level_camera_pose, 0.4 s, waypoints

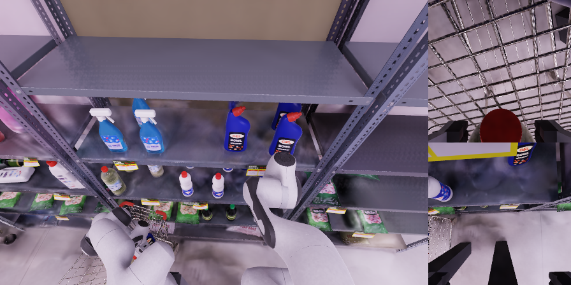R 228 831 405, 0 100 4, 100 0 -8, 78. L -539 1546 303, -32 80 -52, 84 -2 -55, 55. Camera 1149, 0 76 65, 100 0 0
R557708351500600504600500492078 L365886326468580448584498445055

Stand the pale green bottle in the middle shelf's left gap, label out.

L366887326469581449584497446055
